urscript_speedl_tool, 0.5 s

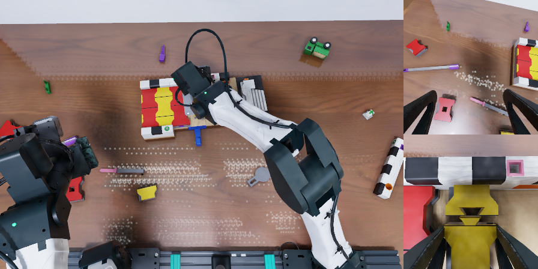R -19 747 393, -6 86 51, 99 0 12, 52. L -308 582 191, -24 69 69, 94 1 33, 80. Camera 794, -2 93 35, 100 2 0

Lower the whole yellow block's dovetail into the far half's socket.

speedl(in_tool([0.027, 0.005, -0.014, 0.00, -0.02, -0.01]), a=5) # right
rq_move(224) # right
speedl(in_tool([0.000, 0.000, 0.000, 0.00, 0.00, 0.00]), a=5) # left
rq_move(31) # left
